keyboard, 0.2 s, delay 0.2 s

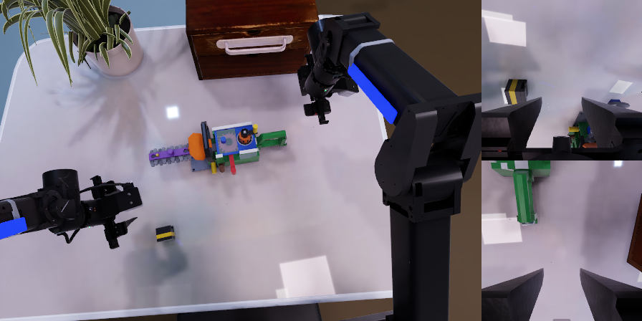R 156 602 350, -5 99 12, -13 -12 98, 44. L -300 667 86, 32 92 22, -35 -10 93, 56. Camera 759, -2 95 30, 100 2 0

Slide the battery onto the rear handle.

R> d1 s1 x1 L> d14 f13 s16 k1 e2 l1
